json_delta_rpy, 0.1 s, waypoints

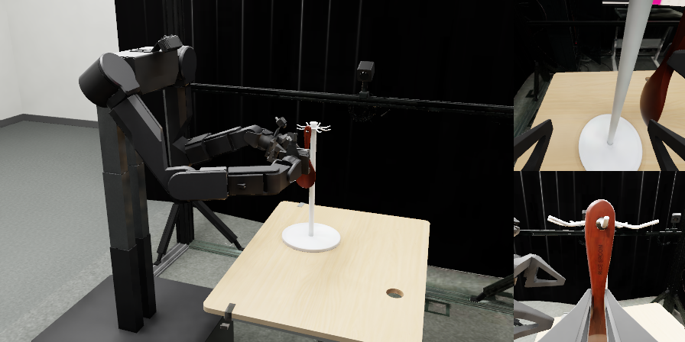R 502 137 339, 19 97 15, 98 -20 0, 14. L 443 221 293, 94 -3 -35, -3 -100 0, 99. Camera 880 -1410 849, -31 89 -34, 94 33 0

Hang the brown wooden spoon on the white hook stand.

{"right": {"position": {"x": 0.0, "y": 0.1, "z": -0.3}, "rotation": {"roll": -0.8, "pitch": 0.3, "yaw": -0.1}, "grip": 0.35}}
